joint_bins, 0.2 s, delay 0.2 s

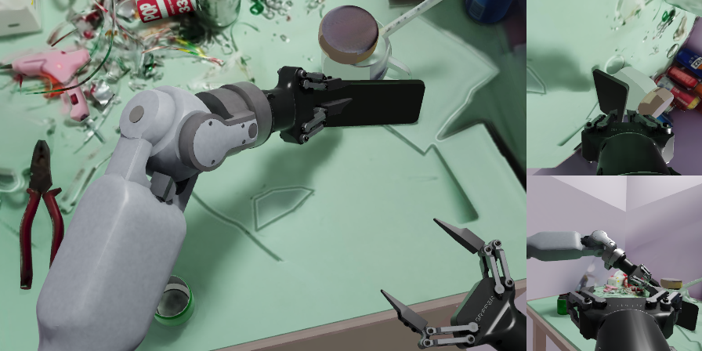R joints -111 71 35 106 21 33 -41, 305 -141 147, 77 63 9, 63 -78 3, 101. L joints 43 -77 4 -81 -148 2 -52, 543 -137 89, 31 -75 -58, 79 -14 60, 20. Camera 103 69 1008, 36 -8 -93, -22 -98 0

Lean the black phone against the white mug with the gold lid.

128 128 128 128 128 128 128 254 137 131 129 110 132 120 129 151
